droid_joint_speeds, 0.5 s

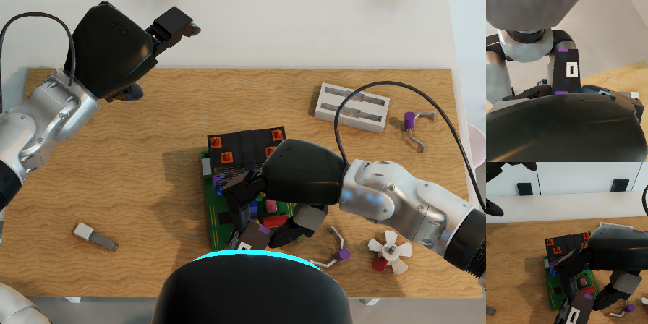R joints -50 -56 65 -15 9 -12 12, 201 6 167, -58 41 -70, 29 91 29, 31, tips -31 65 135, -30 102 127, -56 40 57. L joints -56 69 -62 7 11 -11 22, 380 128 225, 41 -39 -82, 56 -61 57, 88, tips 13 32 132, 10 136 135, 43 42 57. Camera 0 0 859, 38 4 -92, 9 -100 -1

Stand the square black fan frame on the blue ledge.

[-0.45, 0.18, 0.06, 0.22, 0.43, 0.64, 0.59, 1.00, 0.000, 0.000, 0.000, 0.000, 0.000, 0.000, 0.000, 0.000, 0.000, 0.00, 0.00, 0.00, 0.00, 0.00, 0.00, 0.00, 0.02, 0.000, 0.000, 0.000, 0.000, 0.000, 0.000, 0.000, 0.000, 0.000]
